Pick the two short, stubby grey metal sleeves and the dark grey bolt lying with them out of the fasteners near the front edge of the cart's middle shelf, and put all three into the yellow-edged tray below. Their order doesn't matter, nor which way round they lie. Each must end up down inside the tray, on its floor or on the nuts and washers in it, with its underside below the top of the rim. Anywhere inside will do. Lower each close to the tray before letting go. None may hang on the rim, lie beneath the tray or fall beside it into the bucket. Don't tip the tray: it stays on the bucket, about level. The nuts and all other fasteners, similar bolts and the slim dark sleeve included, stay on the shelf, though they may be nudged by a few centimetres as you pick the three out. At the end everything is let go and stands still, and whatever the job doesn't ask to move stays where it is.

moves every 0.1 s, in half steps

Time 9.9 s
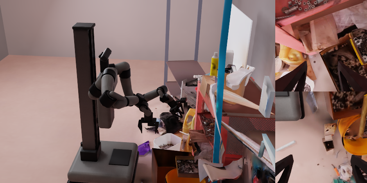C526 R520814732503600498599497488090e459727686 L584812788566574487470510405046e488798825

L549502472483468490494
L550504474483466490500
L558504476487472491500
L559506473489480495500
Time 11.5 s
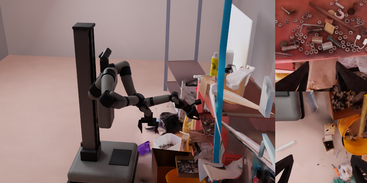C526 R520814732503600498599497488090e459727686 L612812780575566497494502400041e497784797

L510504497
L508500497
L504502498
L500504498
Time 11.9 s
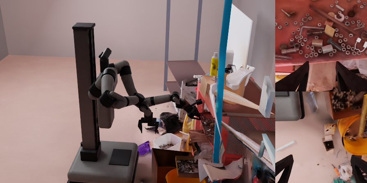C526 R520814732503600498599497488090e459727686 L613812780575566497494502400041e498783797

L498506498
L498506498
L498506498
L498504498
L498506498
L498506498
L498506498
L498506498
L498506498
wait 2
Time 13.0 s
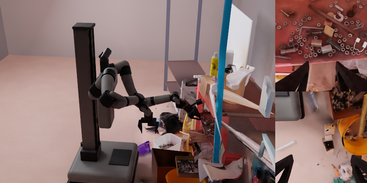C526 R520814732503600498599497488090e459727686 L613812780575566497494501400041e498783797

hold
L515512494494498501500
L529522491490498499500
L536526484488500497500
L542516479485500494500
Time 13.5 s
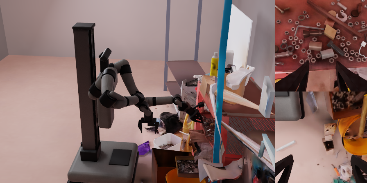C526 R520814732503600498599497488090e459727686 L617818780575566494496496400041e501779797

L532508482489500495500
L521508490
L515506492
L510512497
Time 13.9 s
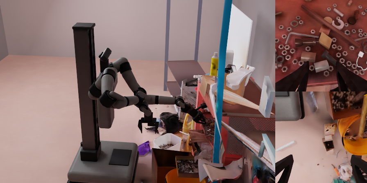C526 R520814732503600498599497488090e459727686 L623820777577564491495492400041e506772797

L508506499
L502510504
L501506508500498500460
L499508508500498502460
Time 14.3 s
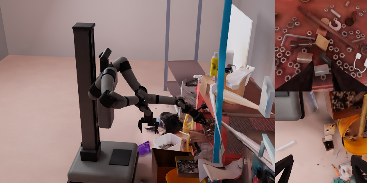C526 R520814732503600498599497488090e459727686 L624820775577563490494491401027e507769798

L499506508500498502474e503506512
L499506508500500502480e501506512
L499506512504498500480
L499504510504498500480
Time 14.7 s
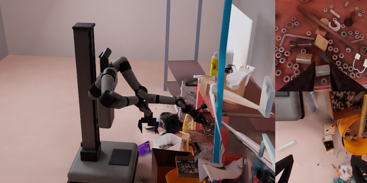C526 R520814732503600498599497488090e459727686 L624820775577563489494490401022e507770799

L493488511
L489472511
L491468513
L492472505
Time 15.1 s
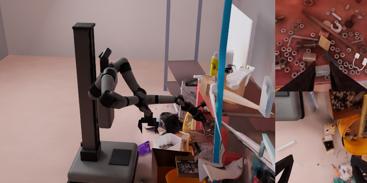C526 R520814732503600498599497488090e459727686 L622816777577563490495491401022e505773798

L494482503
L496494504
L498500504
L498500504
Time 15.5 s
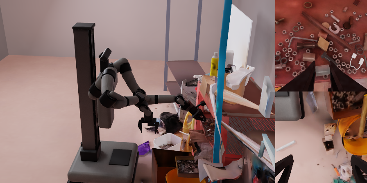C526 R520814732503600498599497488090e459727686 L622814777577564490495491401022e505774798

L498498504
L498498504
L498498504
L500498504
L500498504
L500496504
L500498504
L500498504
L498498504
hold
L500496504
L500498504
L500498504
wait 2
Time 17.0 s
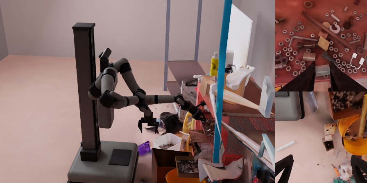C526 R520814732503600498599497488090e459727686 L622814777577564491495491401022e504774798

hold
hold
hold
L475502495500506500490
L452504487502514500490
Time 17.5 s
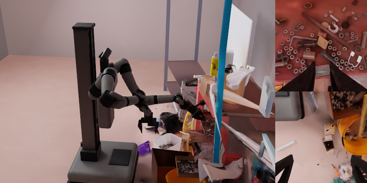C526 R520814732503600498599497488090e459727686 L619811775577563489492492401022e502778798

L435520479500520502490
L428544488502520504490
L430544486502518504490
L437546475502520502490
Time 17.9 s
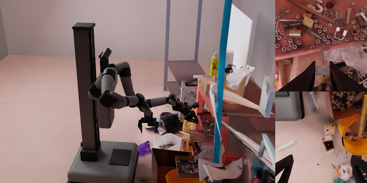C526 R520814732503600498599497488090e459727686 L606816771575564481480495402022e492790801

L444550470500522502490
L448554467500524502490
L452562469502522502490
L456562467502522500490
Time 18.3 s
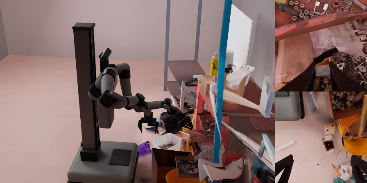C526 R520814732503600498599497488090e459727686 L598825766571565473467496406022e487796806

L460562464500522500490
L473540477500514502490
L471544477500514502490
L466550465500518500490
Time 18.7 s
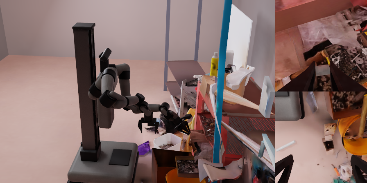C526 R520814732503600498599497488090e459727686 L592833760569564466457498410022e483799809

L457564458502522502490
L467552477502514504490
L472546479502516502490
L468548469500520500490
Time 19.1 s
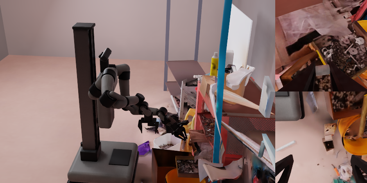C526 R520814732503600498599497488090e459727686 L586843754564565459447498415022e481801812

L457560460502524500490
L472544479502514502490
L474544479502514502490
L471552471502518500490
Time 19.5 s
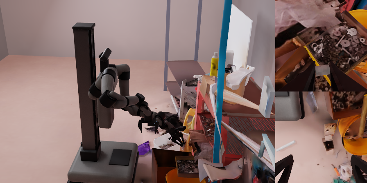C526 R520814732503600498599497488090e459727686 L581850750560566455440499420022e481801813

L464562466502522500490
L475564471502518502490
L489560473502514500490
L499558472500508500490
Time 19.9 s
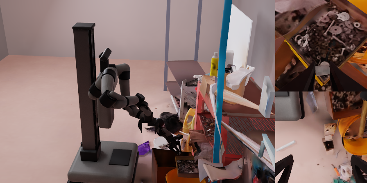C526 R520814732503600498599497488090e459727686 L576865744554568450431501428022e483800812

L511548471
L515536474
L516522476
L512504483498500498514
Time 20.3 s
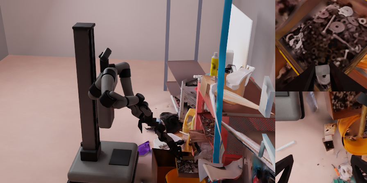C526 R520814732503600498599497488090e459727686 L578873741554567449431501428022e491793806

L501498488498502500511
L499498494498502500510
hold
hold
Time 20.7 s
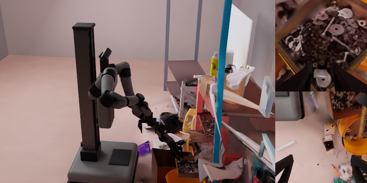C526 R520814732503600498599497488090e459727686 L579873740554567449430501428031e492792805

L498502498
L490482505
L485462510
L487436528500496500500
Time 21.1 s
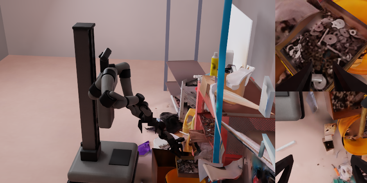C526 R520814732503600498599497488090e459727686 L578864739554565447430500429031e488796809

L484440552502492502500
L502436552500482502500
L524438550498472502500
L528450539496474500500
